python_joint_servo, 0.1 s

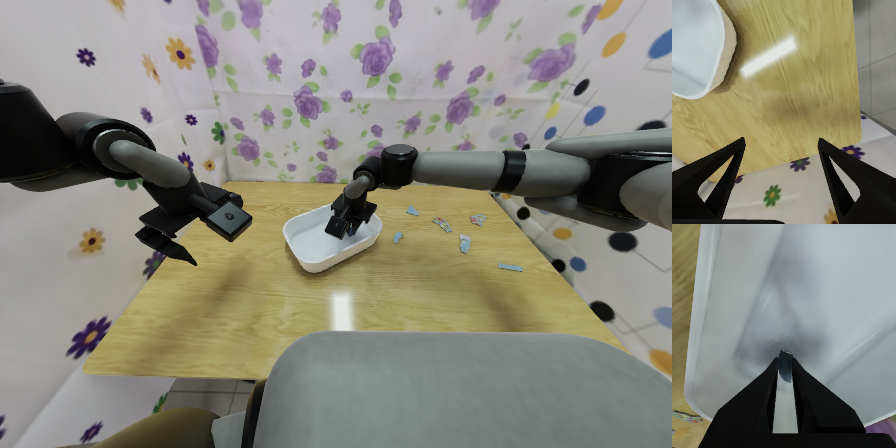R joints -69 33 -71 -111 -19 7 -82, 434 19 33, 0 0 -100, 48 88 0, 17. L joints -106 103 -94 -129 1 -7 -82, 290 289 153, 0 1 -100, -91 41 0, 89. Torso joints 438. Base. Camera 71 64 426, 70 0 -71, 1 -100 1
right.servo_j([-1.202, 0.580, -1.246, -1.929, -0.335, 0.120, -1.427])
right.gripper.move(0.017)
left.servo_j([-1.846, 1.790, -1.641, -2.250, 0.017, -0.125, -1.434])
left.gripper.move(0.089)
torso.move(0.438)
base.move(0.000, 0.000, 0.000)

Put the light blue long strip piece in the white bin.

right.servo_j([-1.198, 0.579, -1.248, -1.925, -0.337, 0.120, -1.425])
right.gripper.move(0.000)
